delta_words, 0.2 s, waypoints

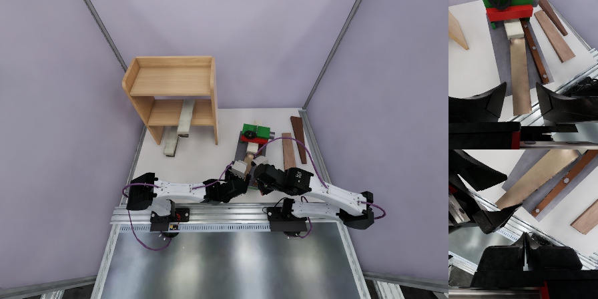R 152 773 269, -34 84 42, 86 10 50, 0. L 74 806 332, 47 43 77, 87 -9 -48, 67. Camera 964, -1 85 52, 100 1 0

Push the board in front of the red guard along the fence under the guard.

R left 31 down 19 near 25 tipnear 3 cw 1 tipleft 5 L left 10 down 5 away 31 tipnear 1 cw 15 tipleft 3 close 13
